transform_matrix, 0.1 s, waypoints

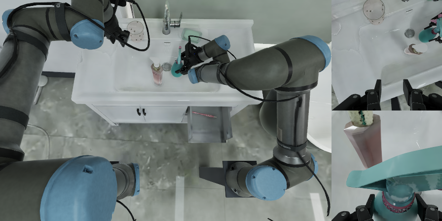R 623 -44 -59, 1 71 -71, 100 -1 0, 68. L 539 219 272, 16 -6 -99, -34 -94 0, 40. Camera 62 37 884, 29 -1 -96, 0 -100 1
right matrix: 0.010 1.000 0.008 0.623 0.709 -0.012 0.706 -0.044 0.706 -0.001 -0.709 -0.059; gripper: 0.068
left matrix: 0.926 -0.341 0.163 0.539 -0.337 -0.940 -0.057 0.219 0.172 -0.002 -0.985 0.272; gripper: 0.040

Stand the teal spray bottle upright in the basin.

right matrix: 0.014 1.000 0.013 0.624 0.709 -0.019 0.705 -0.043 0.706 -0.001 -0.709 -0.060; gripper: 0.028
left matrix: 0.921 -0.353 0.164 0.539 -0.348 -0.936 -0.056 0.219 0.173 -0.005 -0.985 0.272
